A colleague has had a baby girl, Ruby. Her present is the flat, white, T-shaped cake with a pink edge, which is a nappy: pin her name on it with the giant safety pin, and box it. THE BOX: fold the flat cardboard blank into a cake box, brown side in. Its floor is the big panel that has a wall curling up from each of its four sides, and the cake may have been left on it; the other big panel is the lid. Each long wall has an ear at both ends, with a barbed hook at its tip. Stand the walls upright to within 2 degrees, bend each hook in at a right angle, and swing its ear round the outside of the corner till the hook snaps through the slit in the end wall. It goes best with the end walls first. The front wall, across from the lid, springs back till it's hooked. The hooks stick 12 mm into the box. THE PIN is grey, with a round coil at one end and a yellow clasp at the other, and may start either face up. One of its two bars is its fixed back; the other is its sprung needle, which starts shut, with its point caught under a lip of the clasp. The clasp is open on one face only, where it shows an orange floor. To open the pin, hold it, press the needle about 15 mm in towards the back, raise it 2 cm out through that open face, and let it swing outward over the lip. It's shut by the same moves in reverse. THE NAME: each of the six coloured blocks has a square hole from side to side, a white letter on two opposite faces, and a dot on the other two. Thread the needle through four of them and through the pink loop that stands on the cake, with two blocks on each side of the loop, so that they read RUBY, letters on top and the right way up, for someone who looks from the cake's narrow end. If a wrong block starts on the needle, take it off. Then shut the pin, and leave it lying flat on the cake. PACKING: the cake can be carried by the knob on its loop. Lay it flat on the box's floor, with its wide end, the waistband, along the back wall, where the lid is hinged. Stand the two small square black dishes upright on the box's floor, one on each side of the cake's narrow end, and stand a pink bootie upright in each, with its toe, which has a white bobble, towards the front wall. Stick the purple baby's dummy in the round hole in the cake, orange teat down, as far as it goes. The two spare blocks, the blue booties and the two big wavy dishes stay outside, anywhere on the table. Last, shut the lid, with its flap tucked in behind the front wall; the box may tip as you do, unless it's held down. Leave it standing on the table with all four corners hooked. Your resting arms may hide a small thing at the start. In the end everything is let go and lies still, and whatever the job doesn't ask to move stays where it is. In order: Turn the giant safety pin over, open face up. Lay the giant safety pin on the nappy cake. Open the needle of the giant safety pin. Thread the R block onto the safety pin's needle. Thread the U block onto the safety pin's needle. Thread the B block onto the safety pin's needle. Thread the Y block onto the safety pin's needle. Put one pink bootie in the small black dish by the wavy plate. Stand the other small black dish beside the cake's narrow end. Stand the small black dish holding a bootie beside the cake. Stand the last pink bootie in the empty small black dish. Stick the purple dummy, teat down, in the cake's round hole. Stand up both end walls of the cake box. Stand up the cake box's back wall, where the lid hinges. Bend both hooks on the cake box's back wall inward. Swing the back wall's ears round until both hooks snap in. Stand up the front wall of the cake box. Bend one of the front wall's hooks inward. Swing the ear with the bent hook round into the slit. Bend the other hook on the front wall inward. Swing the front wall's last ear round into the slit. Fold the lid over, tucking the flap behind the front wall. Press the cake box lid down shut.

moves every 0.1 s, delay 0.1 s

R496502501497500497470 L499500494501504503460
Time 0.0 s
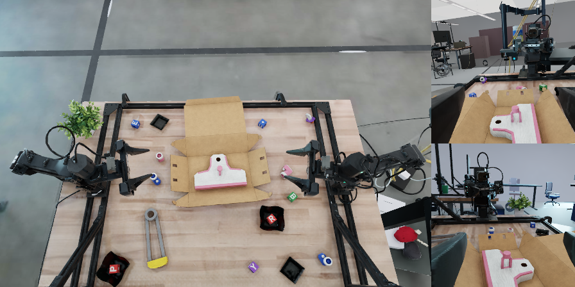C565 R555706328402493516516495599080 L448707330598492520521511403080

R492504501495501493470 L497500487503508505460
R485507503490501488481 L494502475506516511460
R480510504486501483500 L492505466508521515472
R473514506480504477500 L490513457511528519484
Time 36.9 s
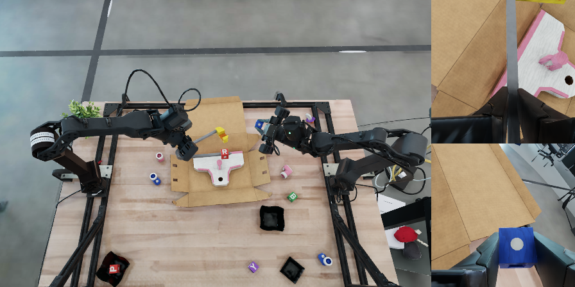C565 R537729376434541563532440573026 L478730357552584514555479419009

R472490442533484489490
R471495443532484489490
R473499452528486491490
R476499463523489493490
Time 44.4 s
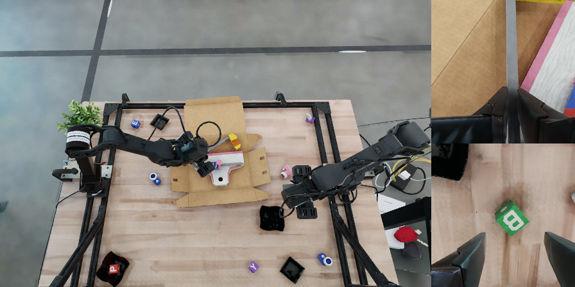C565 R573747313494599512509489599048 L491751359549574546555514418009

R502500498498546512500
R501500499498537511500
R501500499498531509500
R501501500499522506500
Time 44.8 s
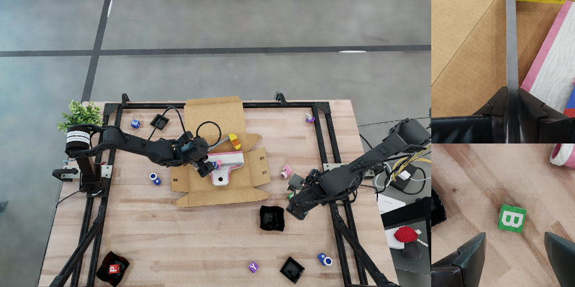C565 R573747312487598517565496576048 L491750359549574546555514418009

R501500500499515504500
R501500500499507502500
hold
hold
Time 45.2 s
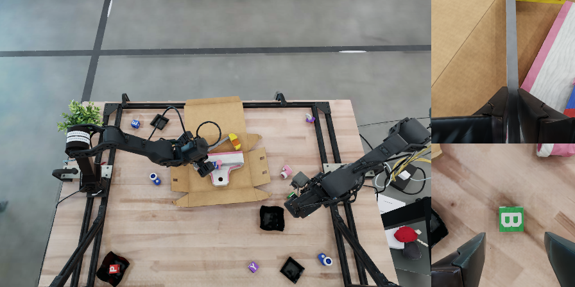C565 R574747312485597519577500563048 L491750359549574546555514418009

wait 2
R498509502
R496518504
R495522505
R496522505
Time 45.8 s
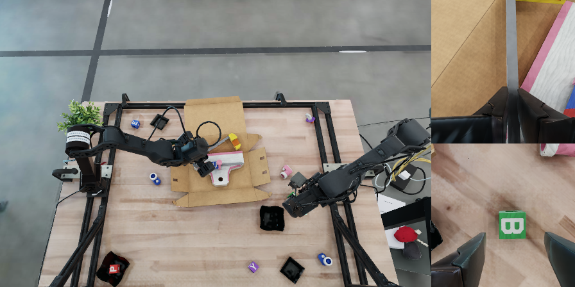C565 R573752313484597519577500563048 L491750359549574546555514418009

R497520504
R498518504
R498510502501500500466
R499504500500500500466
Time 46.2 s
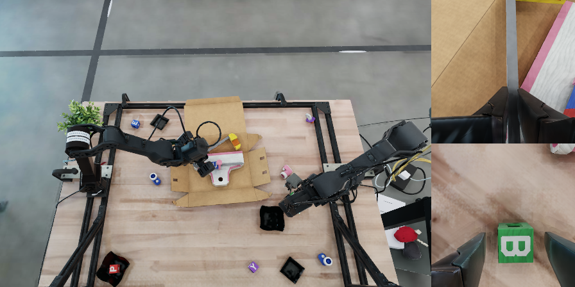C565 R571759315484597519577500563043 L491750359549574546555514418009

R500501500500500500477
R500500501500500500489
R500500500500500500489
R501500500500500500489
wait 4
R500492500
R500484500
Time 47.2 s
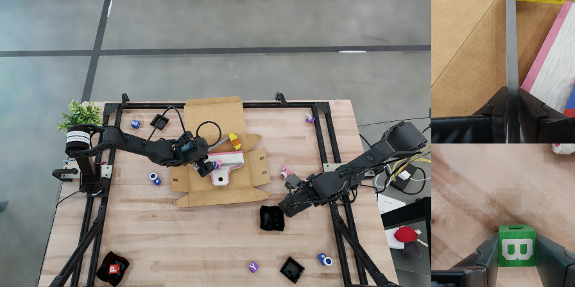C565 R571759315484597519577501564026 L491750359549574546555514418009

R494470505501491499490
R489461510501482498490
R473462524502474498490
R462469536503471498490
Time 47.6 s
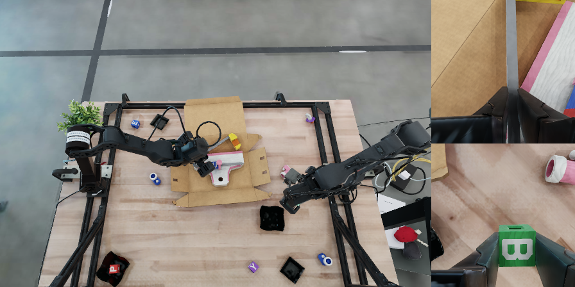C565 R568747318484597517566498575026 L491750359549574546555514418009

R453482544504470499490
R451493545505470499490
R452506545506470500490
R452513544507470501490
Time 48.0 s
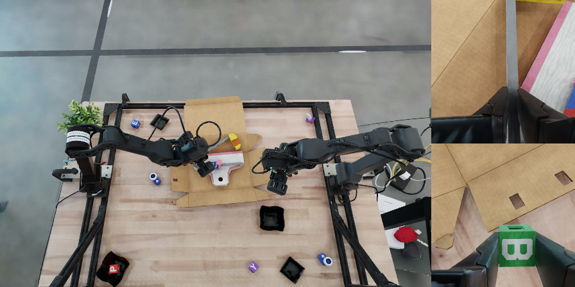C565 R550742335480597513530493595026 L491750359549574546555514418009

R461521533507475501490
R469526522506479501490
R478518510504487500490
R482507504502493500490
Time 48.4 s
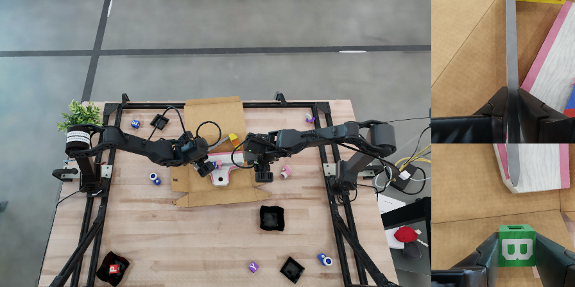C565 R536751346475596513497486599026 L491750359549574546555514418009

R490500500
R497500500
hold
hold
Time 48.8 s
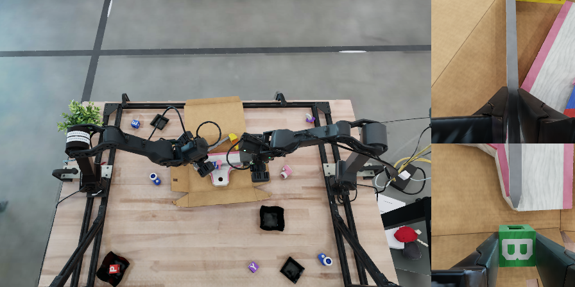C565 R533752346475596513493485599026 L491750359549574546555514418009

R497500500
R495500499501500500490
R491499499
R488500499
R486499500
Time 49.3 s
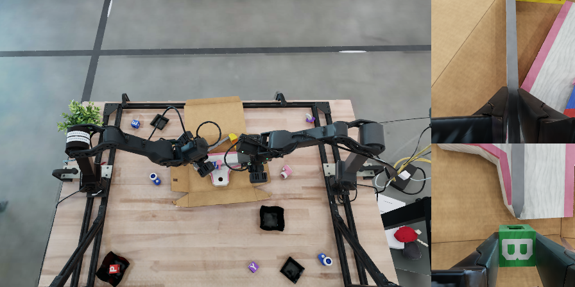C565 R530752346475596513493485599026 L491750359549574546555514418009

R486499499
R484499499
R482499499
R482499499
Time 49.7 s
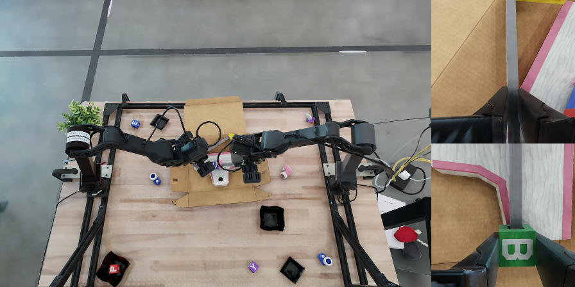C565 R524752346475596513493485599026 L491750359549574546555514418009

R482498498
R489499499500500501517
R496500500500500501517
R500500500500500500513
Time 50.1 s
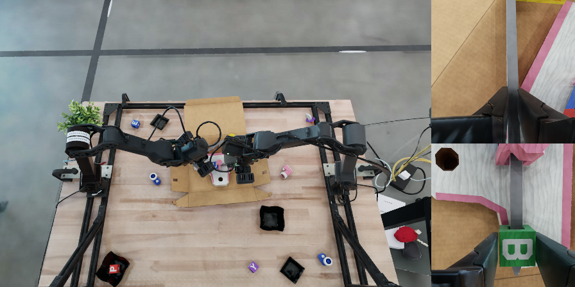C565 R519752345474596513493484599034 L491750359549574546555514418009

hold
hold
hold
hold
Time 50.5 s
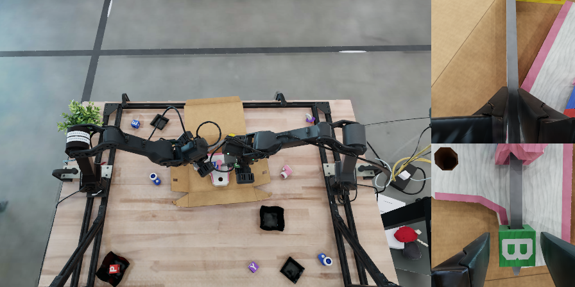C565 R519752345475596513493484599041 L491750359549574546555514418009

R501494499
R502487499
R504479493499498501500
R505474486499496501500
R507482465497492502507
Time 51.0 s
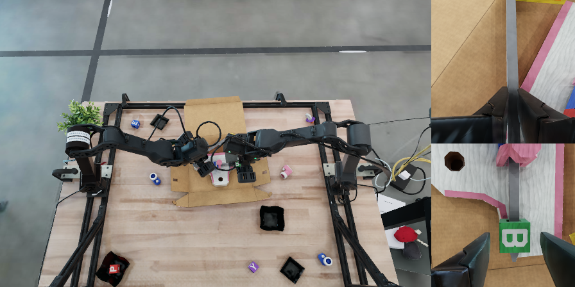C565 R520746344474596513492485599041 L491750359549574546555514418009

R509492448496488503507
R511501437495485503500
R511504437495486503500
R511505436495486503500
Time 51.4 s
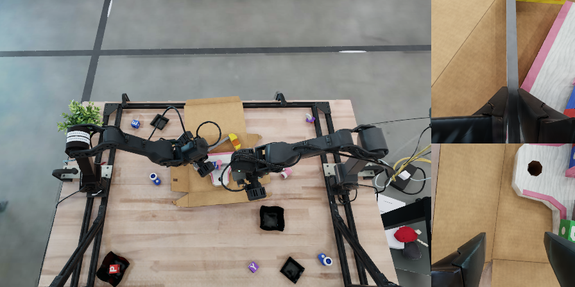C565 R524743323469595502476490596048 L491750359549574546555514418009

R511505435495485503500
R510504435495485503500
R510504435494485503500
R511505435495486503500
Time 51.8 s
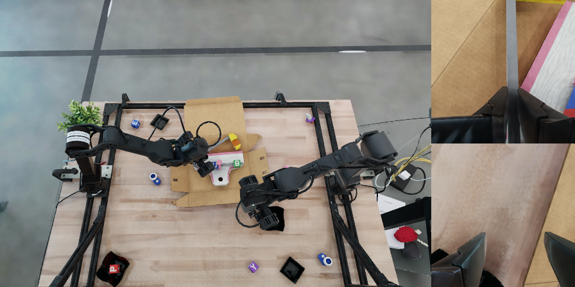C565 R528745297466593489457495590048 L491750359549574546555514418009

R511505436495486503500
R511504438495486503500
R510503439495486503500
R508502449496489503500
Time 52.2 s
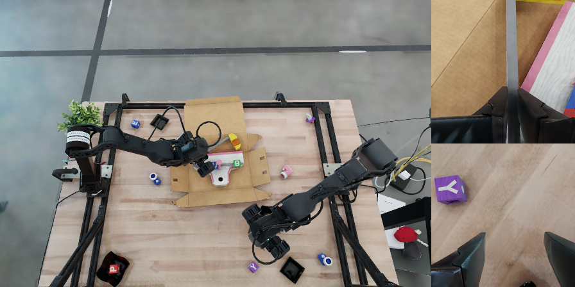C565 R532747272465591476440498580048 L491750359549574546555514418009

R507502459496491502500
R505502474498494501500
R503501483499496501500
R501500492
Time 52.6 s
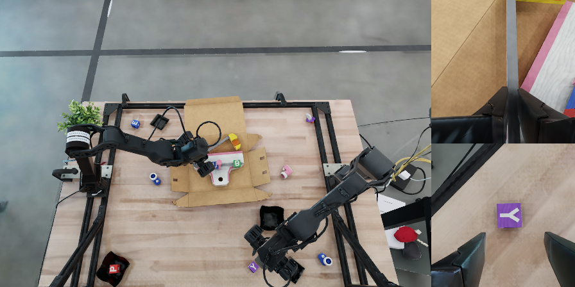C565 R535748257467589468431500572048 L491750359549574546555514418009

R500501498
hold
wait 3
R496508497
R492515495
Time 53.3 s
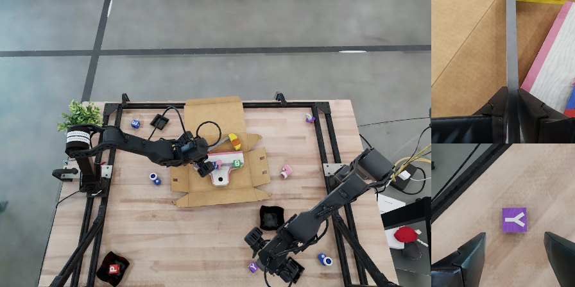C565 R535749256466588467430500572048 L491750359549574546555514418009

R491519493
R491519492
R493517493
R493514494
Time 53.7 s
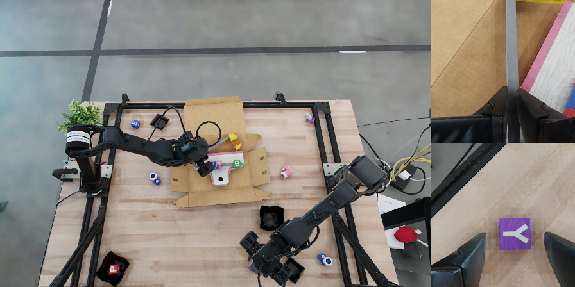C565 R531756254467589468431500572048 L491750359549574546555514418009

R496508496500500500466
R498503498500500500466
R500500499499500500478
R500500499499500500489
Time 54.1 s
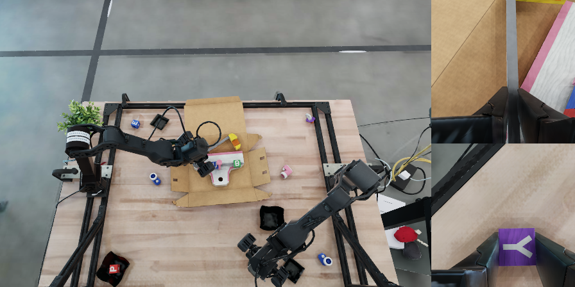C565 R530759253467588468431500572026 L491750359549574546555514418009

R501500499500499500489
R501500500500500500489
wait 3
R500494500
R500488500
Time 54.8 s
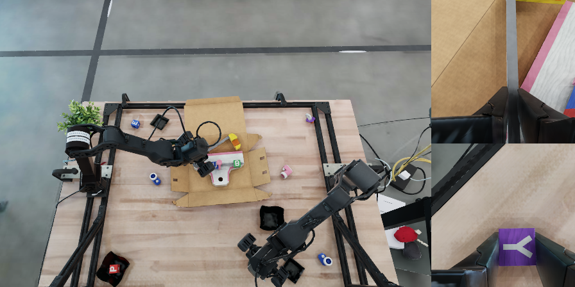C565 R530759253466588467431500572026 L491750359549574546555514418009

R500474504501503501490
R500464510501505501490
R501463528501509501490
R502468545502512501490
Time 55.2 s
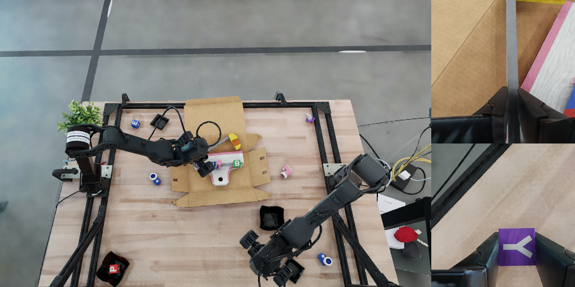C565 R531748256464589470434499575026 L491750359549574546555514418009

R503481557502512501490
R503492563503512501490
R504498566503513502490
R504499566503513502490
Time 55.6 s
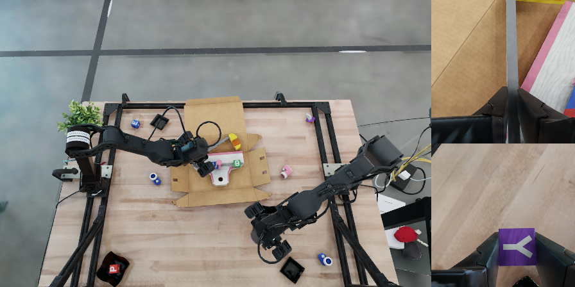C565 R532741278459589479448496585026 L491750359549574546555514418009

R504501566503513501490
R504501565502512501490
R504500566502512502490
R504500566503512501490
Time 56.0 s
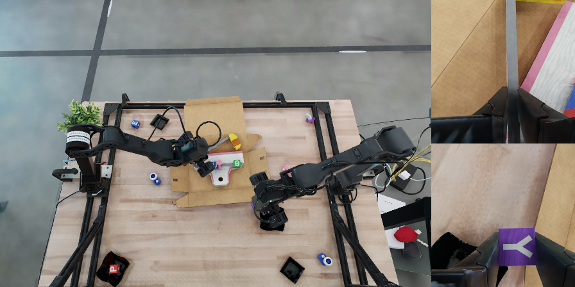C565 R533741305455589491464492593026 L491750359549574546555514418009

R503501565503512501490
R504502565503512502490
R505511561502512502490
R503518557502512502490
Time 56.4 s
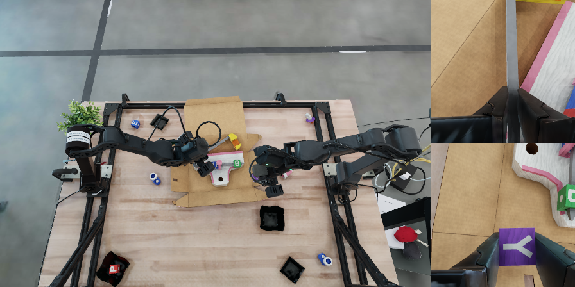C565 R535742331452588502481488597026 L491750359549574546555514418009

R498523541502510501490
R494525527502507500490
R491516512501504500490
R490506505
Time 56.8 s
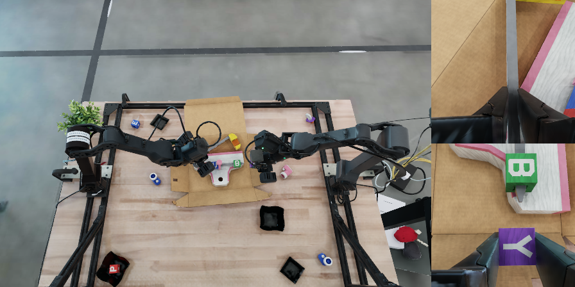C565 R534751346452587509492485599026 L491750359549574546555514418009

R492500500
R497499500
hold
hold
